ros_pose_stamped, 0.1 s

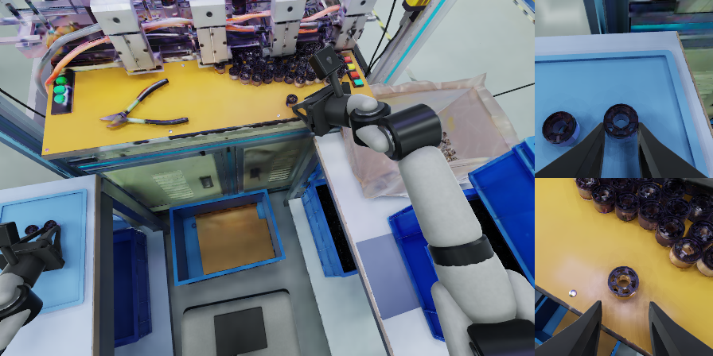R 597 -211 229, 66 41 -63, 53 -85 -1, 36. L 450 394 29, 85 2 -53, 2 -100 -1, 24. Camera 268 -40 652, 37 -14 -92, -16 -98 9
right_pose: {position: {x: 0.5969, y: -0.2114, z: 0.2288}, orientation: {x: -0.869, y: -0.246, z: -0.412, w: 0.121}}
right_gripper: {position: 0.0360}
left_pose: {position: {x: 0.4500, y: 0.3937, z: 0.0288}, orientation: {x: -0.874, y: -0.005, z: -0.485, w: 0.009}}
left_gripper: {position: 0.0244}

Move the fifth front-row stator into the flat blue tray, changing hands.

right_pose: {position: {x: 0.6050, y: -0.2066, z: 0.2290}, orientation: {x: -0.862, y: -0.255, z: -0.422, w: 0.121}}
right_gripper: {position: 0.0373}
left_pose: {position: {x: 0.4489, y: 0.3908, z: 0.0235}, orientation: {x: -0.874, y: -0.002, z: -0.485, w: 0.002}}
left_gripper: {position: 0.0199}
